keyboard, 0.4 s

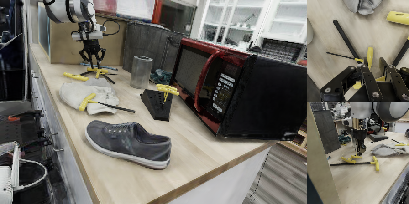R -267 246 963, 24 97 3, -96 24 -12, 29. Camera 305, 7 38 92, 98 -18 0

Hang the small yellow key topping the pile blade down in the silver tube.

> d5 f18 s1 x6
